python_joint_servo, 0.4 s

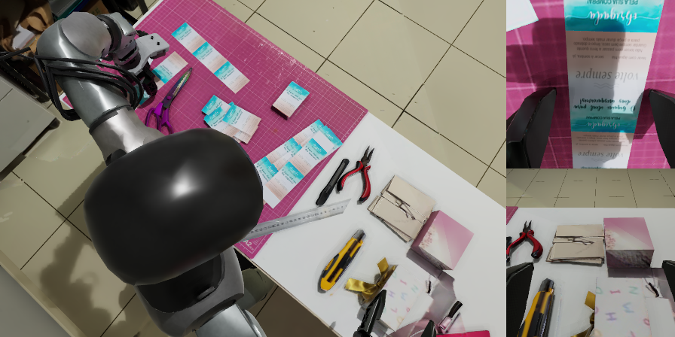R joints -8 -21 -57 -34 7 53 80, 242 -268 168, 86 42 -28, 42 -91 -7, 82. L joints -63 114 -109 13 -96 35 -25, 58 416 18, -1 -1 -100, 25 -97 0, 60. Camera 80 -55 748, 13 21 -97, 85 -52 0
right.servo_j([-0.143, -0.359, -0.992, -0.599, 0.117, 0.921, 1.388])
right.gripper.move(0.082)
left.servo_j([-1.104, 1.996, -1.909, 0.219, -1.682, 0.615, -0.445])
left.gripper.move(0.060)

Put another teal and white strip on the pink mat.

left.servo_j([-1.146, 2.172, -1.679, 0.138, -1.507, 0.872, -0.560])
left.gripper.move(0.074)
